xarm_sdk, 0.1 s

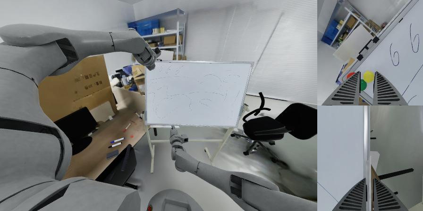R 643 70 -6, 92 18 -36, -37 2 -93, 15. L 828 260 513, 92 17 -36, -19 -62 -76, 34. Base. Head 12 36. Camera 49 37 674, 79 20 -58, 19 -98 -8
right.set_servo_cartesian([643.4, 70.1, -5.6, -111.0, 4.5, -80.9])
right.set_gripper_position(106)
left.set_servo_cartesian([827.8, 259.6, 512.7, -115.6, -32.5, -65.1])
left.set_gripper_position(240)
base.move(0.0, 0.0, 0.0)
head.move(11.7, 35.9)

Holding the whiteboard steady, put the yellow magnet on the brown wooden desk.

right.set_servo_cartesian([643.4, 70.0, -5.7, -111.0, 4.5, -80.9])
right.set_gripper_position(48)
left.set_servo_cartesian([829.4, 260.3, 511.4, -115.6, -32.5, -65.1])
left.set_gripper_position(239)
